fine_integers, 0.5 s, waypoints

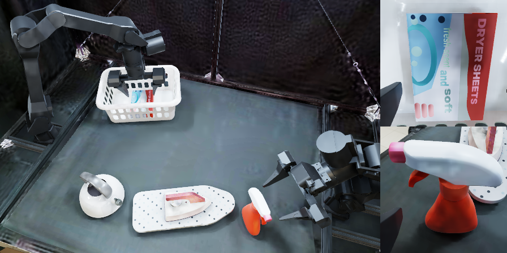R -80 -275 111, -44 73 -53, 86 51 -2, 86. L 221 204 72, -2 -3 -100, 32 -95 3, 86. Camera -405 -153 745, 61 17 -78, 27 -96 0
-7972,-27496,11101,-10986,-18936,-5828,8600,22134,20419,7206,30701,5104,-325,8584

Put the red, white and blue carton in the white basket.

-7941,-27494,10854,-11142,-18994,-5728,8600,21994,20603,15946,30757,5068,-376,8598
